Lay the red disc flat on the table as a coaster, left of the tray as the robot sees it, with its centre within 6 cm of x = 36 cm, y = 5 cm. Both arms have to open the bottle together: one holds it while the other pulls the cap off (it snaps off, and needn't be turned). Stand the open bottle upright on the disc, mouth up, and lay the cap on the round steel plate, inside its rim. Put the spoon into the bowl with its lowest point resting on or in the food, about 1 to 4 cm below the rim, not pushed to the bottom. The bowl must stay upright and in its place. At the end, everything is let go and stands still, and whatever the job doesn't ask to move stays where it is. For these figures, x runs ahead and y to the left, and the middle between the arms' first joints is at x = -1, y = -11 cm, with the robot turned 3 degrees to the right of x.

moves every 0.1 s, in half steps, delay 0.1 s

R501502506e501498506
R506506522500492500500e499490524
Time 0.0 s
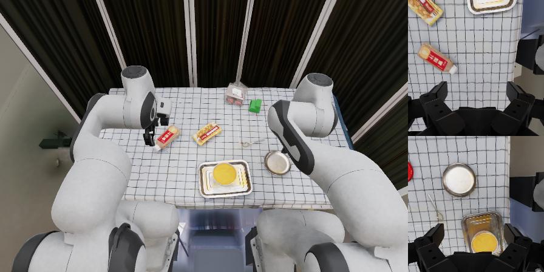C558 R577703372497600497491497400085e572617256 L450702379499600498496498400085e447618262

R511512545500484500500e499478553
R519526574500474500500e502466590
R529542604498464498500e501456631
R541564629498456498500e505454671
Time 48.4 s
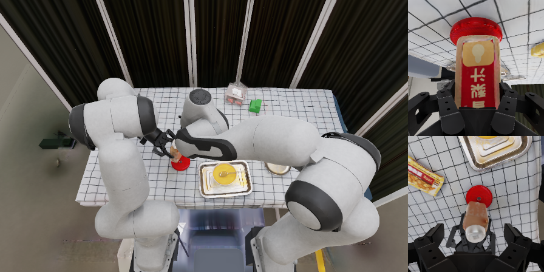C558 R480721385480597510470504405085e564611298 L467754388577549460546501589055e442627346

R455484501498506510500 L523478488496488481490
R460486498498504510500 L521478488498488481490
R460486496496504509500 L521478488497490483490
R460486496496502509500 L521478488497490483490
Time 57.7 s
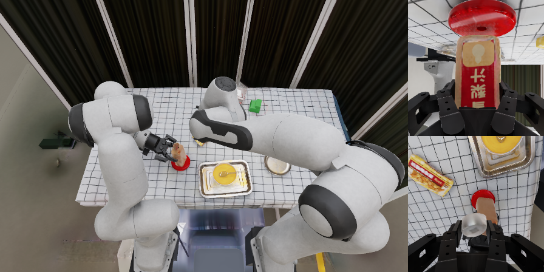C558 R495714389472596506480501402034e571610293 L471754385590528467534502594055e437632352

R598528469499480506490 L501524506503502495490
R596532469499480506490 L501524504503502495490
R594532471501480506490 L501524504503502495490
R592534470501480506490 L501524504503504496490
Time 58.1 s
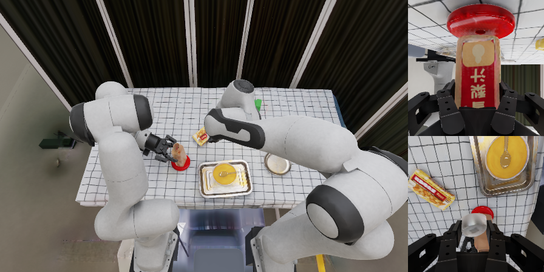C558 R509719389472596503489500401034e575610290 L471756385590527467534502594055e437634353

R592534470500480508490 L501522504
R590534472500480508490 L501520504
R588534471500480508490 L499518504
R587534473501480506490 L500516502503502496530
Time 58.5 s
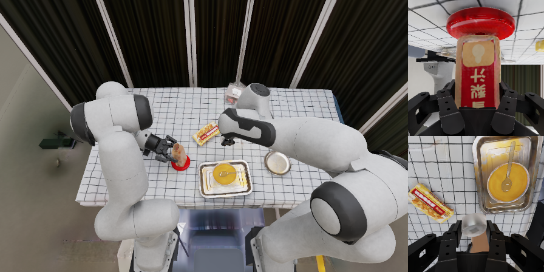C558 R523725388472596501498500400034e578610290 L471756385590527467534502594055e437634354

R585534473501480506490 L500516502503502496530
R585534473501480506490 L500512500502502498530
R587534473501480506490 L498510502502502498522
R589536476501480504490 L498508500500500500514
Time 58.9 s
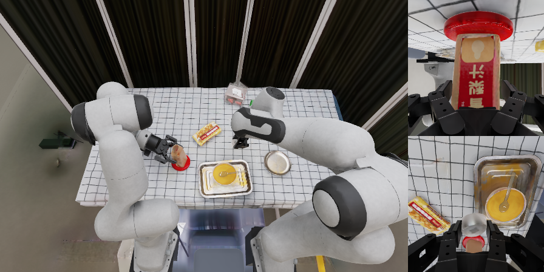C558 R537731388471596498506500400034e580610290 L471758385591526466535500594075e436636355

R588538478499480504490 L498506500500500502506
R586542477499478504490 L498504498
R586546479500478502490
R586548481500478502490
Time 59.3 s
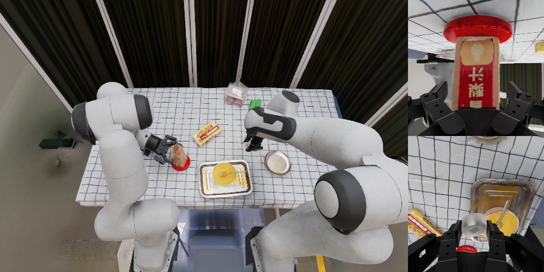C558 R552736386470595495515500401034e581611291 L471758386591526466535500594085e436636356

R585550483500478502490 L485496505
R585552485500478502490 L469492510
R585552485500480502490 L454488515
R582554489500480502490 L439482518
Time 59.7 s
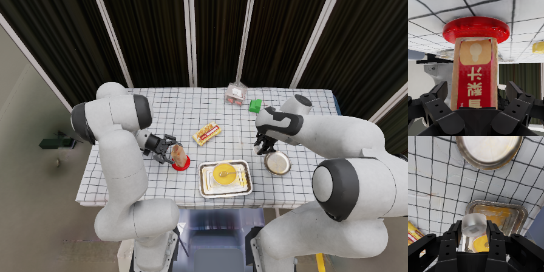C558 R564742385470595493523500403034e582611295 L469758387591526467534499594085e435637356

R581556492500480500490 L431480518
R580558498500480500490 L429480518
R578562500500480502490 L431482518
R577564504502482502490 L435482517494504501500
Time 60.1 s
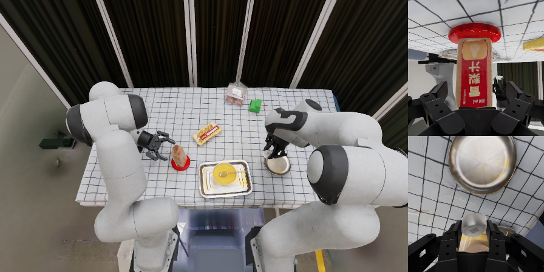C558 R576749383472595490531499405034e580611302 L460755390591527468534498594085e432637355

R577566504502484502490 L439484518494504501500
R571576504502484502490 L457490511494504501500
R566584506502486500490 L474496505493504503500
R554580505502488500490 L488498500493504503500
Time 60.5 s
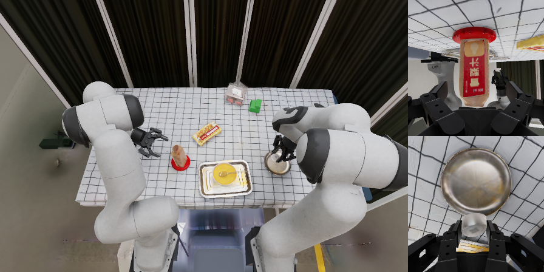C558 R588757383471595488539500408034e578614313 L453753393591526468533497594085e429638356

R536578505500490498490 L495500495493504503500
R517574506502494498490 L497498495493504503500
R505562507 L497498493493504503500
R499550506 L497498495495504503500
